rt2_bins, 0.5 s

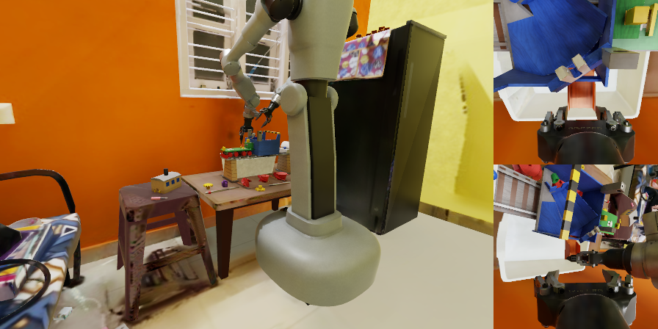R 521 -77 332, 2 69 -72, -17 71 68, 79. L 535 36 203, 25 2 -97, 3 100 3, 50. Camera -814 885 450, 81 -53 -25, -54 -84 1

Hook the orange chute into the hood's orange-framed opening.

0 128 128 128 128 128 128 56 121 129 127 128 128 128 236
